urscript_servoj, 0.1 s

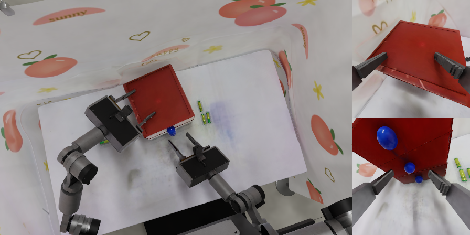R joints 66 -110 -106 -108 -1 32 4, 334 -54 131, 80 32 -51, 7 -89 -45, 70. L joints -114 -97 125 -108 -30 82 19, 484 25 231, 31 -72 -62, -92 -40 0, 92. Camera 323 -36 1309, 8 -3 -100, -32 -95 0
servoj([1.1535, -1.9254, -1.8444, -1.8868, -0.0128, 0.5596, 0.0685]) # right
rq_move(62) # right
servoj([-1.9862, -1.6956, 2.1801, -1.8789, -0.5256, 1.4325, 0.3315]) # left
rq_move(0) # left

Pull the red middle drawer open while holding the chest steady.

servoj([1.2002, -1.9217, -1.8368, -1.8477, -0.0050, 0.5566, 0.0694]) # right
rq_move(108) # right
servoj([-1.9769, -1.6950, 2.1862, -1.8819, -0.5141, 1.4378, 0.3220]) # left
